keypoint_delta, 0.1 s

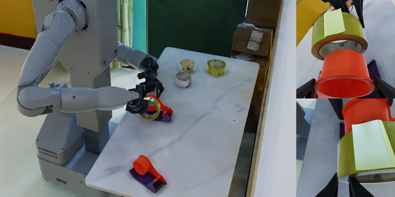R -40 1314 1585, 11 81 57, 98 0 -20, 15. L 13 1323 1692, -1 33 -94, -87 46 17, 78. Base. Head 0 54. Camera 1408, 0 62 79, 100 0 0

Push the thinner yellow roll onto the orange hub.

R501501505514501497485501503 L500500500508495499491504502 B500500500
